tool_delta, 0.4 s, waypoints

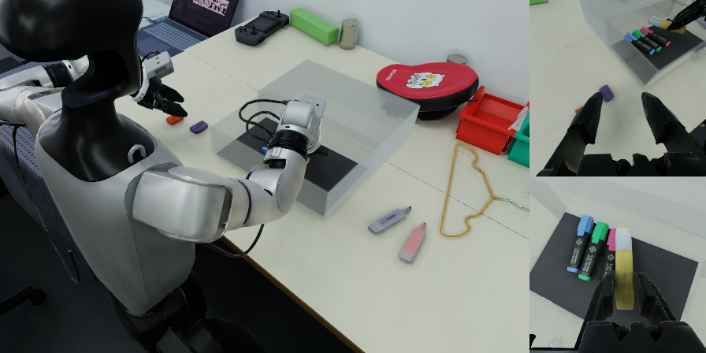R 91 614 712, 14 79 60, 96 3 -26, 23. L -185 566 803, 75 62 22, 28 -1 -96, 52. Camera 667, 0 70 71, 100 0 0

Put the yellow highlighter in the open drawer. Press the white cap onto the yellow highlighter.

R494502516480499522483 L471457498526500478499
